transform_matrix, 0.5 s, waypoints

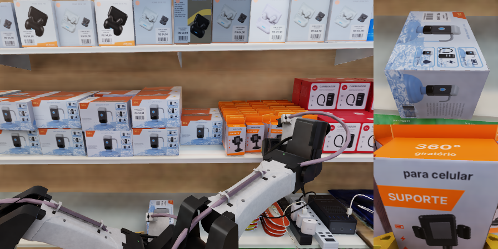R 333 -430 334, 99 -3 -12, -4 -100 -2, 50. L 274 -83 75, 96 7 -26, 7 -100 -1, 93. Camera -321 -173 577, 96 1 -26, 1 -100 0
right matrix: 0.114 -0.037 0.993 0.333 -0.028 -0.999 -0.034 -0.430 0.993 -0.024 -0.115 0.334; gripper: 0.050
left matrix: 0.261 0.072 0.963 0.274 0.008 -0.997 0.073 -0.083 0.965 -0.011 -0.261 0.075; gripper: 0.093

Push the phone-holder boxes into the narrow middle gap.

right matrix: 0.115 -0.028 0.993 0.330 -0.015 -1.000 -0.027 -0.423 0.993 -0.012 -0.115 0.331; gripper: 0.009
left matrix: 0.263 0.069 0.962 0.274 0.008 -0.998 0.069 -0.083 0.965 -0.010 -0.263 0.074; gripper: 0.094
